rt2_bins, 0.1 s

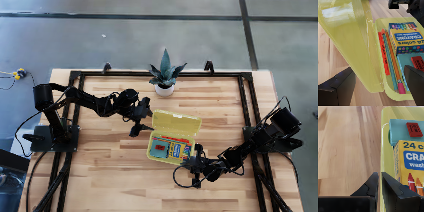R -127 -92 42, 12 83 -54, 99 -14 0, 3. L 53 40 92, -24 -84 -48, -96 27 1, 53. Camera -301 26 1046, 42 -1 -91, 0 -100 1

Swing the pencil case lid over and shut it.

0 128 128 128 128 128 128 255 126 129 130 127 128 129 118
